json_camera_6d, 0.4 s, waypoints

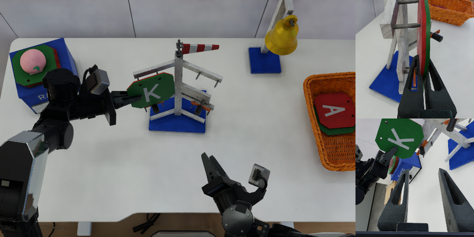R 72 94 817, -36 -78 51, 53 28 80, 36. L -101 -55 887, 93 -21 31, 34 82 -46, 6. Camera 1035, 0 -36 -93
{"right": {"position": [0.072, 0.094, 0.817], "rotation": [0.770, -0.556, -0.312, 0.529, 0.285, 0.799], "gripper": 0.036}, "left": {"position": [-0.101, -0.055, 0.887], "rotation": [0.155, -0.528, -0.835, 0.336, 0.823, -0.458], "gripper": 0.006}}

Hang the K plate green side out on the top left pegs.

{"right": {"position": [0.072, 0.094, 0.817], "rotation": [0.770, -0.556, -0.312, 0.529, 0.285, 0.799], "gripper": 0.036}, "left": {"position": [-0.102, -0.058, 0.891], "rotation": [0.155, -0.533, -0.832, 0.334, 0.821, -0.463], "gripper": 0.001}}
